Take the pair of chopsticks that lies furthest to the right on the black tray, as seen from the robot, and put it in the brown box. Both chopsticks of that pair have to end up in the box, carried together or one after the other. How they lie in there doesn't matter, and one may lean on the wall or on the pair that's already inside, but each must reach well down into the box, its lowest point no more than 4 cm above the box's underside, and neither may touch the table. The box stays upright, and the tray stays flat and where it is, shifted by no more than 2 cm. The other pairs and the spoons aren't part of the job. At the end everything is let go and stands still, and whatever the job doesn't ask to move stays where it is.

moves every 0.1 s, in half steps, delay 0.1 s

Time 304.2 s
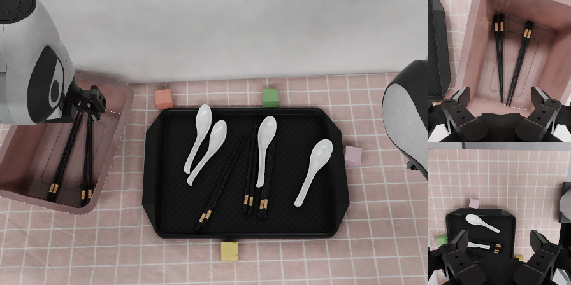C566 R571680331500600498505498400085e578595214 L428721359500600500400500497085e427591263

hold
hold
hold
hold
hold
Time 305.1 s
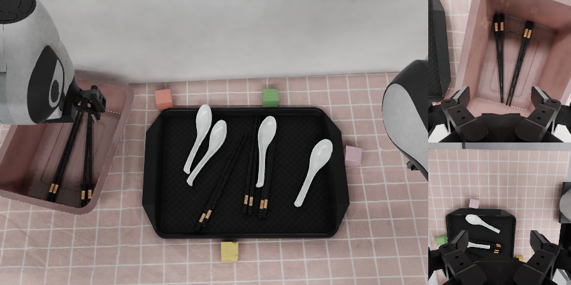C566 R571680331500600498505498400085e578595214 L428721359500600500400500497085e427591263

done
